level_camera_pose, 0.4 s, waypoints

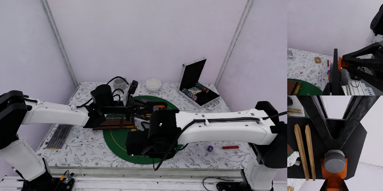R 80 380 353, 15 24 96, -8 -96 25, 17. L 22 391 382, 100 -3 -5, -6 -25 -97, 10. Camera 655, 0 65 76, 100 0 0
R520595338515524596492404525017 L506598345600497495494475403010

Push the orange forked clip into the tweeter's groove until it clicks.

R524594337514524596492404525010 L506598345600497495494475403000
